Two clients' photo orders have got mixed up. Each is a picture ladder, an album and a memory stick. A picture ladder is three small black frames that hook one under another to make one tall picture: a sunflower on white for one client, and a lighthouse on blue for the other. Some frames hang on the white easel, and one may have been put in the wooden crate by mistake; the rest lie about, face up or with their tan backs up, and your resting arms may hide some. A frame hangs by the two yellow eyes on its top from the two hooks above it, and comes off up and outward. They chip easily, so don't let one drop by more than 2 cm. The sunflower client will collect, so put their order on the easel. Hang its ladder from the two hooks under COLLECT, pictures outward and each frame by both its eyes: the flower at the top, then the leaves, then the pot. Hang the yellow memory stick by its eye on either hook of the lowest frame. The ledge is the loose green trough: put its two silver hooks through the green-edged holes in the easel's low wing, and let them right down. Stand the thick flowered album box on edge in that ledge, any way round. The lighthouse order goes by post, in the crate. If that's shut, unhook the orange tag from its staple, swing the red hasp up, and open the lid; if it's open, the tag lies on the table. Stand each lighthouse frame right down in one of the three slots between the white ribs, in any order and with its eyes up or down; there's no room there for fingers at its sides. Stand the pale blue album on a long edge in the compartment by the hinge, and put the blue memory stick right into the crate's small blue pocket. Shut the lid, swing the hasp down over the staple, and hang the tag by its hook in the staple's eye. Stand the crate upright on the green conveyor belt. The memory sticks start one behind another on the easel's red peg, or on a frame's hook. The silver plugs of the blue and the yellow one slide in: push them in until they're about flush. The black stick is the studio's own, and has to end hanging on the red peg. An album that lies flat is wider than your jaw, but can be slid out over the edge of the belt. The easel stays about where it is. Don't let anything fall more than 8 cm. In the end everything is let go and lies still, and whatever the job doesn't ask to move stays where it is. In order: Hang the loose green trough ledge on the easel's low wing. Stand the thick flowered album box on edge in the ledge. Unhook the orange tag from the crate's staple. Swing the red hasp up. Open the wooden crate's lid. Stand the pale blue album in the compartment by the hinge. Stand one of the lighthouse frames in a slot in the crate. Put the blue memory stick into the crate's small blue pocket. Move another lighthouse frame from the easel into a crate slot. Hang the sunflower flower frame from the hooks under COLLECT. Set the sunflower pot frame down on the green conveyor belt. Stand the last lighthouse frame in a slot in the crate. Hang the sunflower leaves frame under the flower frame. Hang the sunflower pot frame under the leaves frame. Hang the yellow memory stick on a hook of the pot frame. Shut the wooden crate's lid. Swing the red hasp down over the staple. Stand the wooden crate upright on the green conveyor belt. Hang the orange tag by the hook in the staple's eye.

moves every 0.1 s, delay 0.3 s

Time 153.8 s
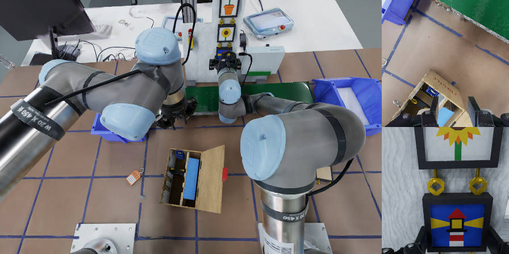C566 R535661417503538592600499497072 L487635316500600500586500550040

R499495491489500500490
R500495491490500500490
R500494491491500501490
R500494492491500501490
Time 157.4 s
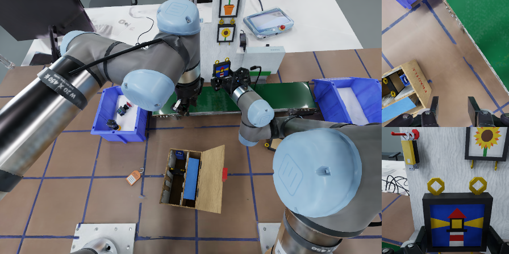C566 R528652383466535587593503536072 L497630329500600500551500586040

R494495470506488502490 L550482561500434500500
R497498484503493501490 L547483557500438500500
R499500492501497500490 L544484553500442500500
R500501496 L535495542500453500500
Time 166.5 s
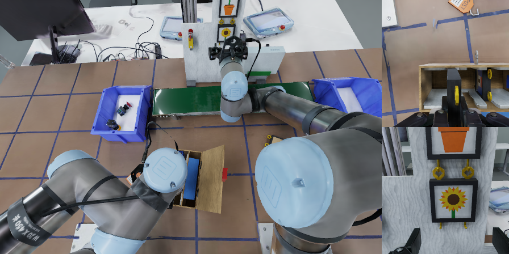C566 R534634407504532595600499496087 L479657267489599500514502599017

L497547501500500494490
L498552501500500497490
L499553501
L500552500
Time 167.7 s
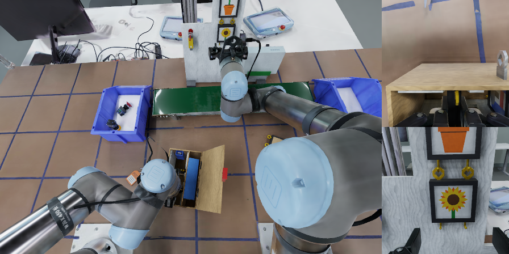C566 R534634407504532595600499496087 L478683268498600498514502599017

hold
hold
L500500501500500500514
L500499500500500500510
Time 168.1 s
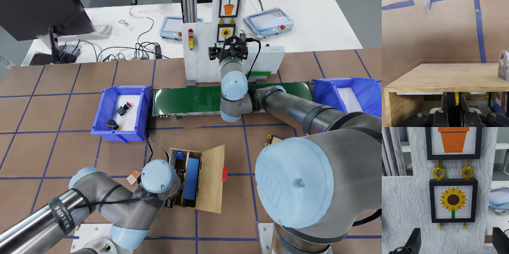C566 R534634407504532595600499496087 L478683268498600498514502599017

L500499500500500500510
L500499500500500500510
L500491500
L500483500
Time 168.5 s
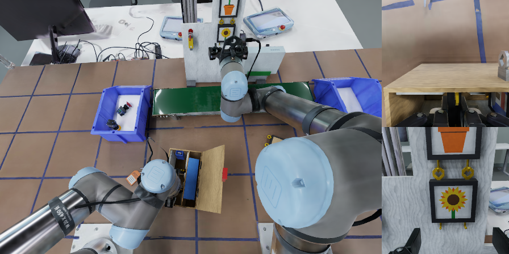C566 R534634407504532595600499496087 L478683268498600498514502599020

L500465501
L500449501
L500443505
L500441508
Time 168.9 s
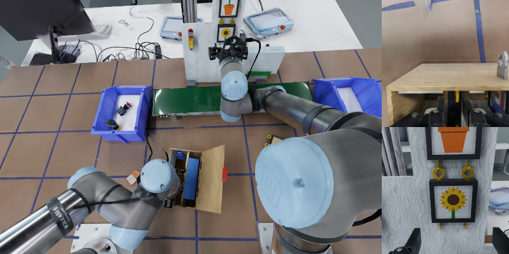C566 R534634407504532595600499496087 L478681267498600498514502599026

L498441522502504501500
L497441534504508502500
L494440551510521507509
L491439564515533511509
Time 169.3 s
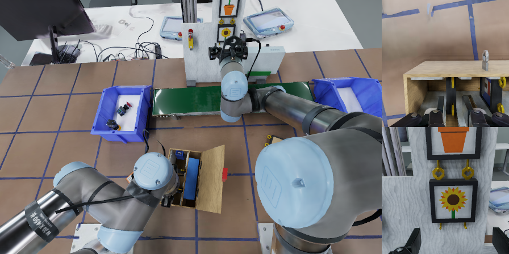C566 R534634407504532595600499496087 L478669269498600498514502599026

L489439573520544515519
L487439578523550517519
L488438581525554518522
L487438582526555519520
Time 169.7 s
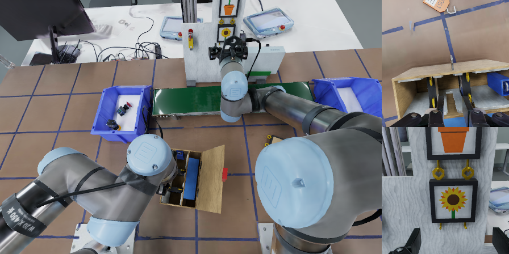C566 R534634407504532595600499496087 L477655279495600506529496596031

L488437583526556520522
L487437583527556520521
L487437583527556520521
L487436583527556520520
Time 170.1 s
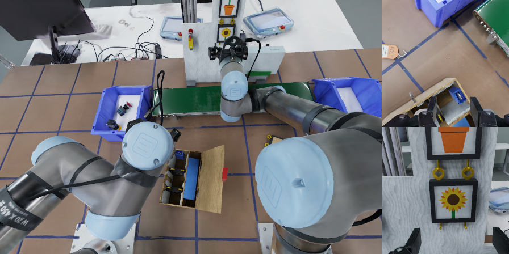C566 R534634407504532595600499496087 L475641298489595530568485572051

L488440578526553519519
L489444573524550518518
L491454559520541515512
L492464547516532512511
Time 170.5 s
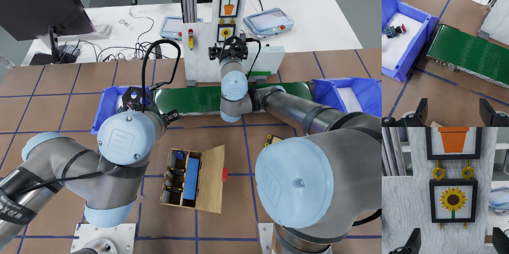C566 R534634407504532595600499496087 L472626319495584554595486529071

L495475531511521508500
L497484519507513505500
L498491510504507502500
L499495505502503501500
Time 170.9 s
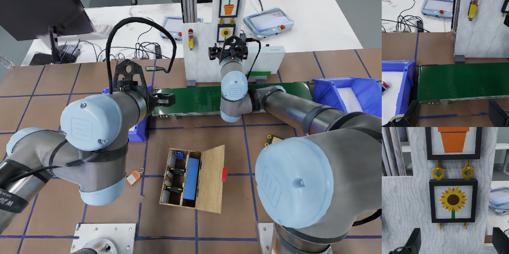C566 R534634407504532595600499496087 L470614334508574567600497492086

L500498503
hold
hold
hold
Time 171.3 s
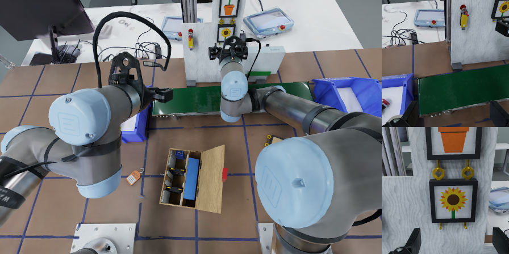C566 R534634407504532595600499496087 L470612337511571570599500484088

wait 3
R500501507
R500502514
R500504527
R501506537501500501500
R501506539
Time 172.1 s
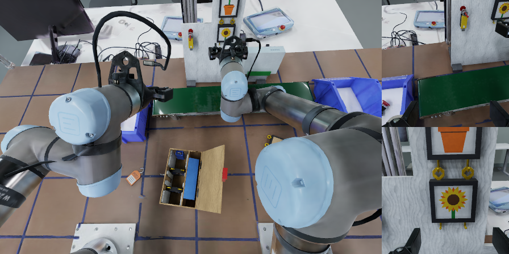C566 R534634407504532595600499496087 L470611337511571570599500484088

R501506538
R501505530
R501504523
R501503515
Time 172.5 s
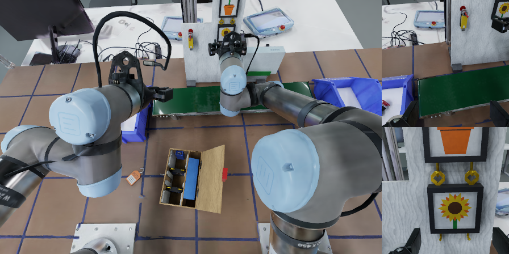C566 R534635414504532595600499496087 L470611337511571570599500484088

R500502509
R500501506500500500473
R500501503500500500473
R500500502500500500473
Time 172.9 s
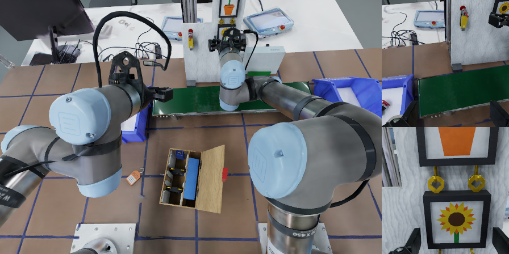C566 R534636420504531595600500496087 L470611337511571570599500484088

hold
R500500501499500500484
R501500501499500500487
R501500500500500500487
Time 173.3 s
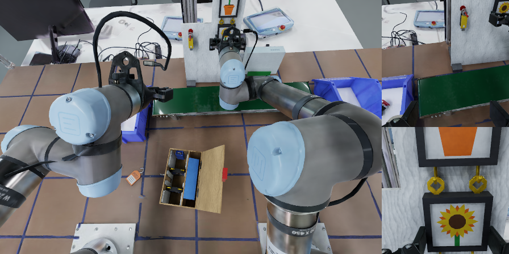C566 R534636421504531595600500496074 L470611337511571570599500484088

R501500500500500500487
hold
hold
R501500499498500500490
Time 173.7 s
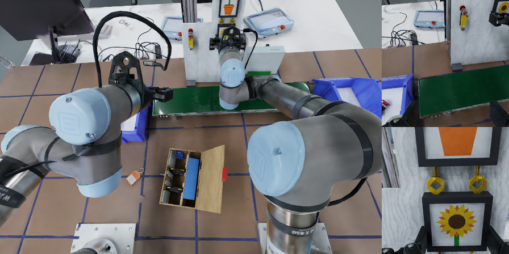C566 R534636422504532595600500496072 L470611337511571570599500484088

R501499498497500500490
R500498496495500500490
R500498495494500500490
R500497494493500500490
R500496494493500500490
R500496494492500500490
R500495493492500500490
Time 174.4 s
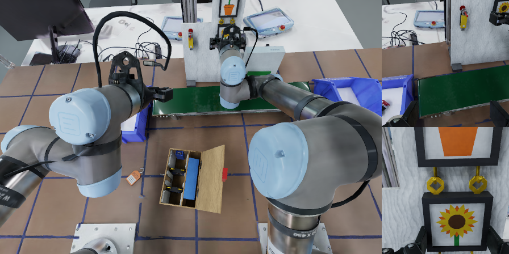C566 R534636421504535594600500496072 L470611337511571570599500484088

R500495493491500500490
R500494492491500500490
R500494492490500500490
R500494492490500500490
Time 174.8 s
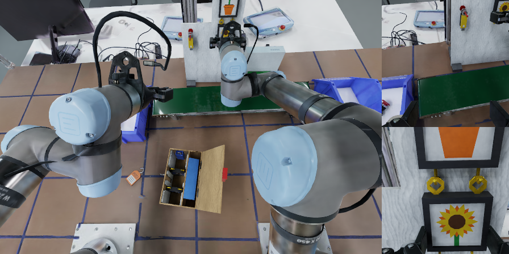C566 R534635420504541591600499496072 L470611337511571570599500484088

R500493492491500500490
R500493492492500501490
R500493492492500501490
R500493493492500501490
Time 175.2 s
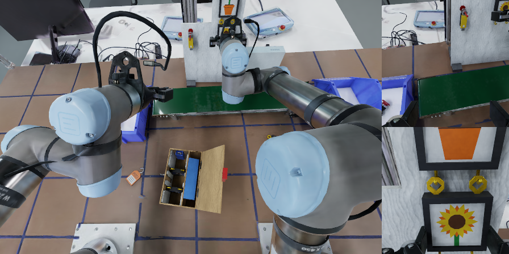C566 R534635418504549587600499497072 L470611337511571570599500484088

R500493493494500500490
R500493494496500500490
R500493495
R500494496
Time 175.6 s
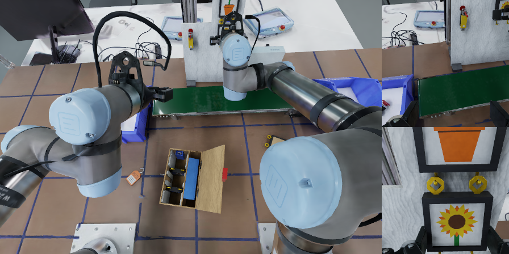C566 R534634417503555584600499497072 L470611337511571570599500484088

R500494493
R499494489501500500490
R499494483503500500490
R499494478505500500490
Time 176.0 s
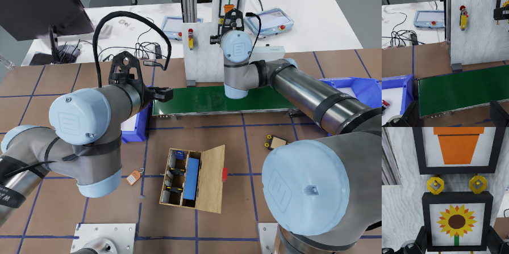C566 R534633416503557582600499497072 L470611337511571570599500484088

R499495481504500500490
R499496486503500500490
R499497491
R499497495
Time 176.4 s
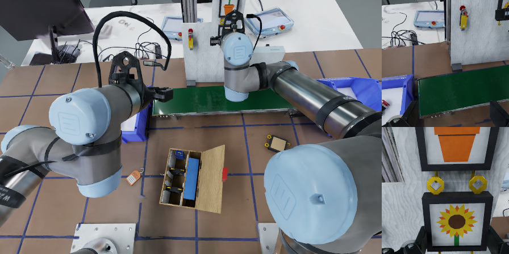C566 R534632413503556583600499497072 L470611337511571570599500484088

R499497497
R499497498
R499498498
R500498499
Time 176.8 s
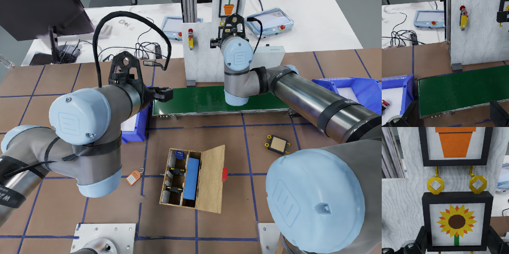C566 R534632410503554584600499497072 L470611337511571570599500484088

hold
hold
hold
hold
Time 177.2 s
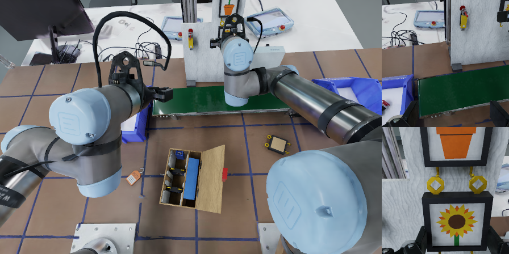C566 R534631410503554584600499497072 L470611337511571570599500484088

hold
R507500498 L505500506501500500500
R514499495 L510499512502500500500
R532497488 L524499529505499500500
R547494482 L536497543508498499500
R565492475 L550497560511497499500
R579490469 L560497571513497499500
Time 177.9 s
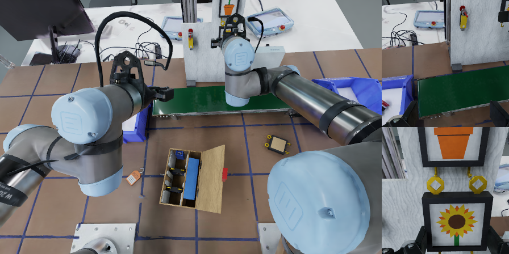C566 R535631409503554584600499497072 L471612338511570570599500484088

R589489465 L568497579514496499500
R594489462 L572498583514496499500
R597488461 L574498585515496499500
R598488460 L575498586515496498500
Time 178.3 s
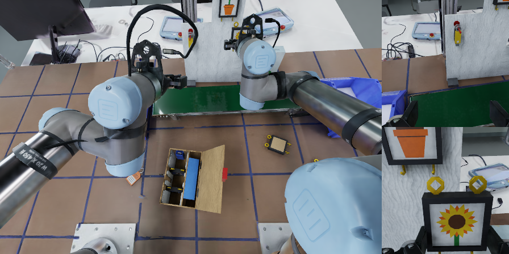C566 R549629404503554584600499497072 L481611351510565576599501486088

R592489463 L575498587515496498500
R586490465 L575498587515496498500
R570492471 L575498587515496499500
R555493477 L575499586515496499500
